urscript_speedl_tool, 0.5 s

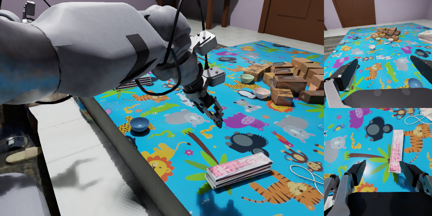R 135 336 534, 43 85 31, 47 8 -88, 73. L -248 210 898, 88 28 39, 40 0 -92, 100. Camera 530, 0 49 87, 100 0 0

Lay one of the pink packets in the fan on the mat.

speedl(in_tool([0.009, 0.077, 0.186, -0.17, -0.48, 0.15]), a=5) # right
rq_move(70) # right
speedl(in_tool([0.000, 0.000, 0.000, 0.00, 0.00, 0.00]), a=5) # left
rq_move(0) # left
